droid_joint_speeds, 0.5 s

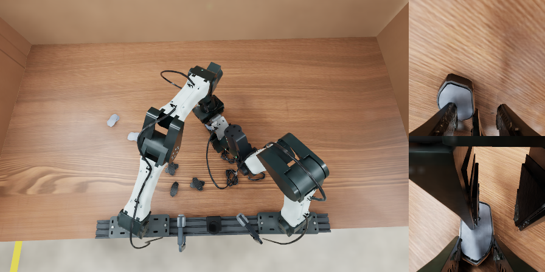R joints 35 113 31 49 -2 -3, 348 -8 14, 68 51 -52, 60 -80 0, 30. L joints -29 143 120 -73 17 -62, 381 -6 23, -21 -18 -96, 58 -82 2, 30. Camera 19 0 903, 32 3 -95, -2 -100 -4

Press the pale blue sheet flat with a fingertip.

[0.00, -0.02, -0.01, 0.01, 0.00, 0.00, 0.74, 0.16, -0.34, -0.27, -0.02, -0.03, 0.42, 0.62]
